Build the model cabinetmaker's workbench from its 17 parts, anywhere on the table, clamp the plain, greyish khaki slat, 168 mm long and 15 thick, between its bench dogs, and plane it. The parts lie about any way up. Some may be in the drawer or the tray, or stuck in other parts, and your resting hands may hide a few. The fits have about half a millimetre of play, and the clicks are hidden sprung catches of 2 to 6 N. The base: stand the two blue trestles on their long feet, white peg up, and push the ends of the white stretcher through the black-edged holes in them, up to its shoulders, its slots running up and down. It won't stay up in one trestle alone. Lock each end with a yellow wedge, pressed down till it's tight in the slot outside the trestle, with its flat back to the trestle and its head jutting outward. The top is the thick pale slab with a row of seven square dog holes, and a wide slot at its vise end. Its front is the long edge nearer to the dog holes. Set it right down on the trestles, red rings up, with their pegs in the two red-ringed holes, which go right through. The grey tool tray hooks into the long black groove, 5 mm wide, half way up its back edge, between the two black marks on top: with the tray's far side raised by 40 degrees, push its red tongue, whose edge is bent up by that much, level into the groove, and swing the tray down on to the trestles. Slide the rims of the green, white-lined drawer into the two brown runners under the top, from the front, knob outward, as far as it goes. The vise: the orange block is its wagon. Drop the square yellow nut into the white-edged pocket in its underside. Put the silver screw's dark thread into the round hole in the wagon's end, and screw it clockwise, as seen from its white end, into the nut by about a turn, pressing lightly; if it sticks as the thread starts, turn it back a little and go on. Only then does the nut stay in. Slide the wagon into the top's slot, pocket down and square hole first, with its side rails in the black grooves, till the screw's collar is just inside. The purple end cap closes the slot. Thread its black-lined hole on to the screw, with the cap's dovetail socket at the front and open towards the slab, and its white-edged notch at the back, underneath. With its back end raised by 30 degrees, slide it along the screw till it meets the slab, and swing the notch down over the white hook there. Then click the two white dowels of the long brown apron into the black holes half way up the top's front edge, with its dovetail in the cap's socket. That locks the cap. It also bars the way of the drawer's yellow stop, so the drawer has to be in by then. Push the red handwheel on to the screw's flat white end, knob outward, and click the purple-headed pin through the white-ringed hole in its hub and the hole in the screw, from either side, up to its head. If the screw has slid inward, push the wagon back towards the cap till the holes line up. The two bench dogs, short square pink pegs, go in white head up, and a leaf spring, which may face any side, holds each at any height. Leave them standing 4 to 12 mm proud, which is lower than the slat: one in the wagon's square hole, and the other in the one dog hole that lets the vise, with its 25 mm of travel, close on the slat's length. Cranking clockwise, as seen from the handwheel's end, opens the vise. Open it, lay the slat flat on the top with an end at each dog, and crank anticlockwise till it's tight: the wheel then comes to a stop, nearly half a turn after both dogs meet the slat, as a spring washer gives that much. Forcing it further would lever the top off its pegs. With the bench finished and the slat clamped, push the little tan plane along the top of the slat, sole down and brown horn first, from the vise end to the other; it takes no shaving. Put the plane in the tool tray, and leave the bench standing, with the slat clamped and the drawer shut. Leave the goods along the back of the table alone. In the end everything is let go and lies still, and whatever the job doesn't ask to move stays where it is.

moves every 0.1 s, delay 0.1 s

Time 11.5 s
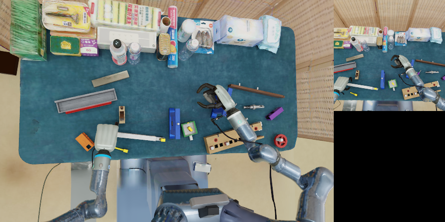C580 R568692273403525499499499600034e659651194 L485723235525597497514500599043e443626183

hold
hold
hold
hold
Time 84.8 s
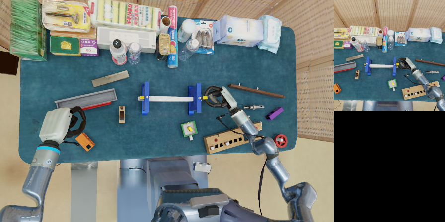C580 R581706274400503498498507600013e654665177 L463680250568573505488505599000e446589165

hold
R500502500
R500505499
R500507499
R500508499
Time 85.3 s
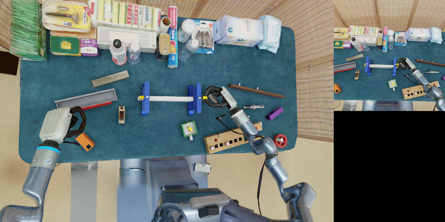C580 R581707274400502498498506600013e653666177 L463680250568573505488505599000e446589165

R500507499
R500503500
hold
hold
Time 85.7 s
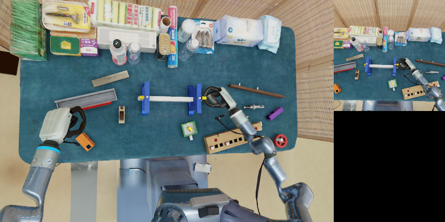C580 R581709274400502498498507600013e652667177 L463680250568573505488505599000e446589165

hold
R500504500
R500508500
R499510500
R499509500
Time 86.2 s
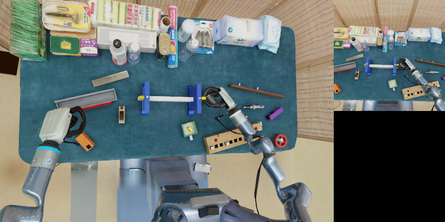C580 R581711274400502498498506600013e650668177 L463680250568573505488505599000e446589165

R500508500499501500492
R500508499
R500508499
R500509499
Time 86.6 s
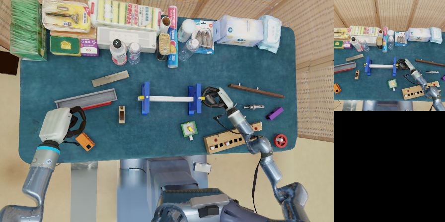C580 R580713274400502498499507600013e648669176 L463680250568573505488505599000e446589165

R500511499
R500510499
R500509498
R500504499
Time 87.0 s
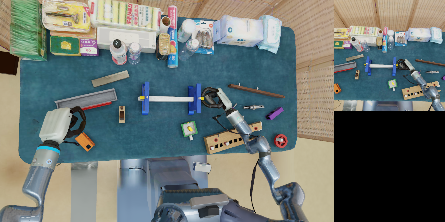C580 R580715274400502499499507600013e646670176 L463680250568573505488505599000e446589165

R500503499
R501503499
R501503499
R500503499
R500503499
R500502499
R500501499500500500528
R500500500500500500528
R500500500500500500517
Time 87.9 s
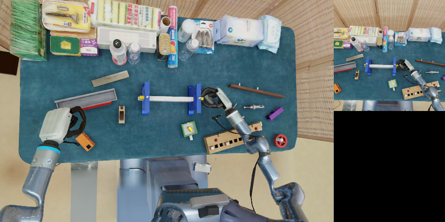C580 R580716274400502499499507600021e646671176 L463680250568573505488505599000e446589165

R500497501500500501505
R499497501
R499496501
R500497501
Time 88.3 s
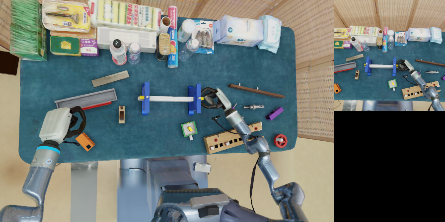C580 R580716274400502498499507600029e646670176 L463680250568573505488505599000e446589165

R501498501
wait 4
R500497500499501498500
R499494500498502496500
R500493500497503495500
